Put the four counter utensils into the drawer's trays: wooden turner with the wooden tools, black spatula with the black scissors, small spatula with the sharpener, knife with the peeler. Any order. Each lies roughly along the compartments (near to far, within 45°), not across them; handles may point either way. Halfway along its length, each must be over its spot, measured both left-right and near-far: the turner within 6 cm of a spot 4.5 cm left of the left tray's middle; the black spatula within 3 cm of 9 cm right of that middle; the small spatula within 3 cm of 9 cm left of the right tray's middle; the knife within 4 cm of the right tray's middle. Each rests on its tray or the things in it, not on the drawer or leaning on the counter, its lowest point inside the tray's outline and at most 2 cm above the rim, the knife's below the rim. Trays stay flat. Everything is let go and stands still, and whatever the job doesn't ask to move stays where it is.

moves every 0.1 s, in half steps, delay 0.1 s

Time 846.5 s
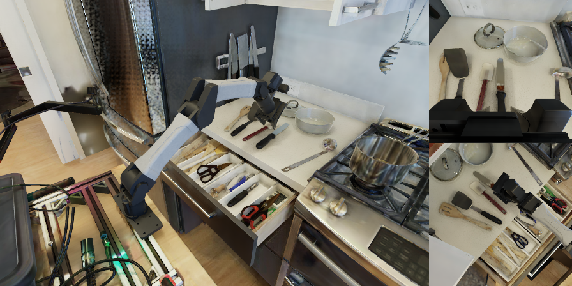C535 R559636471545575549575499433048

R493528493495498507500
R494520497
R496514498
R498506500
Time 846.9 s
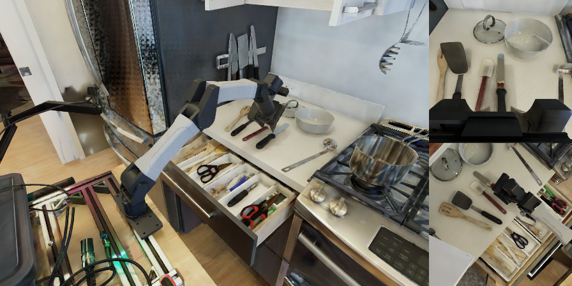C535 R558639470542577548575500434048

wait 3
R507512505502500498500
R513524509504500496500
R513538509
R513548507
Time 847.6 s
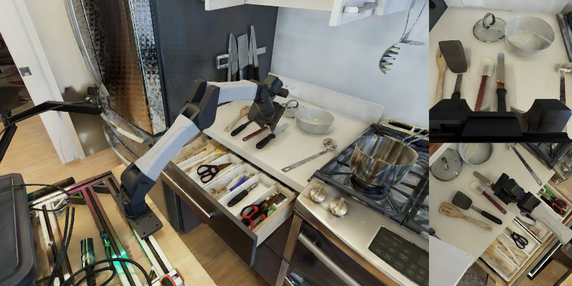C535 R558641470542577548575500434048

R513546507
R515538508502500498500
R515524510
R515514510504500496500
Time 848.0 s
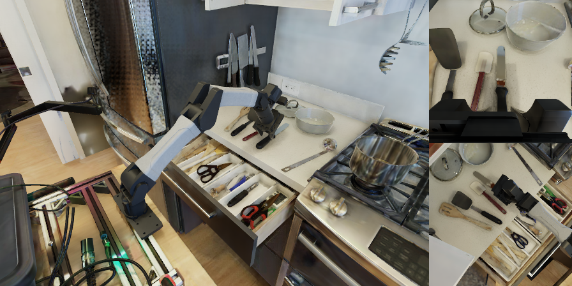C535 R557649470540579546575500434048

R515500510505500493500
R517492512507500491500
R517492512507500491500
R513496509505500493500
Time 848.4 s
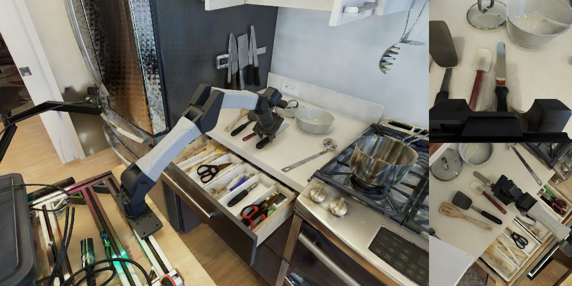C535 R558652470540579546575500434048

R509500505
R509500505
R508500503
R509498505
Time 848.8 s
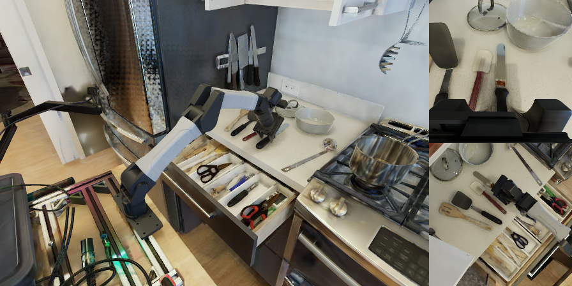C535 R558652471541578547576500434048

R509498505
R506498503
R504500502
hold
hold
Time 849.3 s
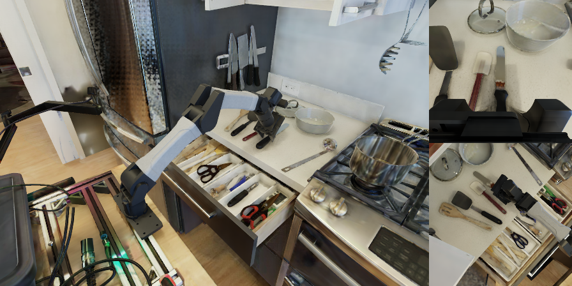C535 R559652471542577548576500434048

hold
hold
hold
R500496500500500500460
R500496500500500500460
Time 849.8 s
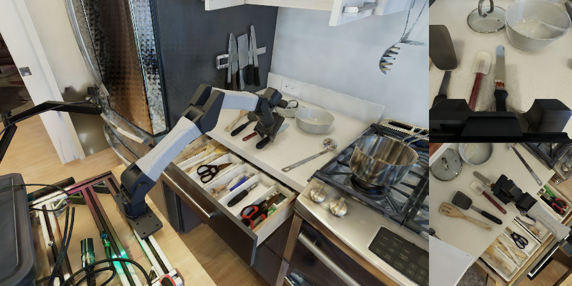C535 R559652471542577548575500434042

R500496500500500500464
R500496500500502500477
R500494500500502500477
R500494500500502500477
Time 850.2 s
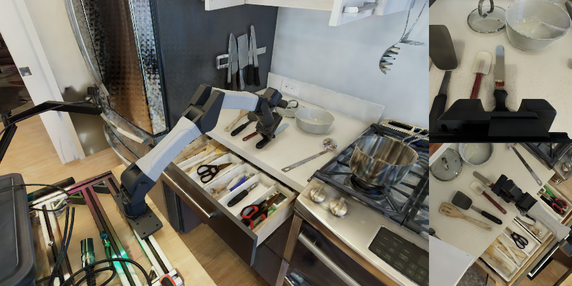C535 R559652471542577548576500434023

R497470492
R494446485
R480420462
R465392441500504500490
R450374415502506498490
R447362405507506491490
R433378387509506487490
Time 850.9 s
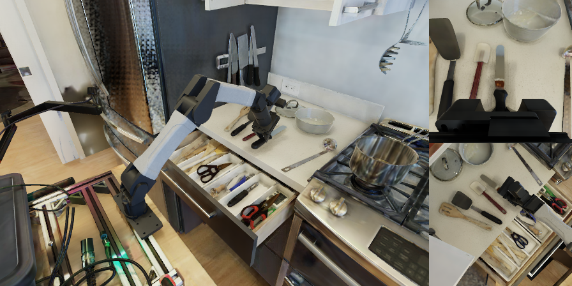C535 R551645460538582543574501433023

R426398379510506485490
R415422368511504487490
R411438365511504487490
R411452365509504487490
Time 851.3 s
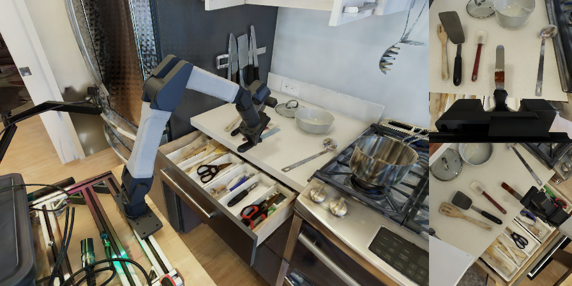C535 R535635436540582541570501429023

R411460367507502489490
R421474382503502492490
R426488389499500494490
R440508408494498501490
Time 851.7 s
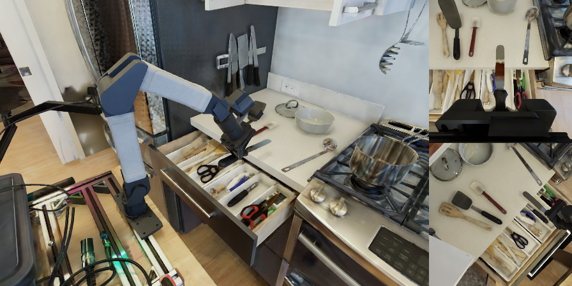C535 R519632412543582539567501425023

R447524419491498509490
R468536445488496515490
R482540464486496518490
R490526483489494511490
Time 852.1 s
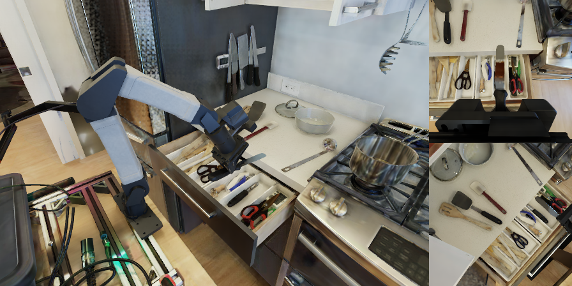C535 R512636399539586534565500424023

R493514493493496507490
R500496498
R504490500
R504490500
